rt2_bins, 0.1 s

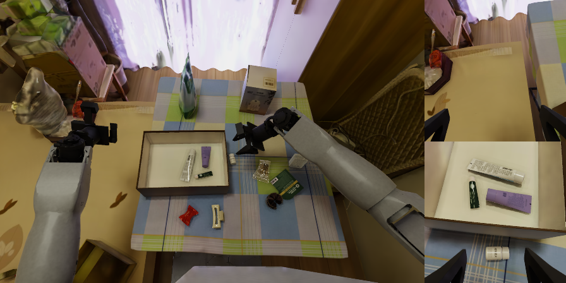R 524 -50 146, -9 67 -74, 99 15 1, 56. L 563 443 215, 78 8 -62, -1 -99 -15, 89. Base. Head 0 62. Camera 159 61 860, 47 -2 -88, 1 -100 2

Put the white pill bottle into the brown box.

0 129 126 117 127 130 128 94 128 128 128 128 128 128 4 128 128 128 128 128
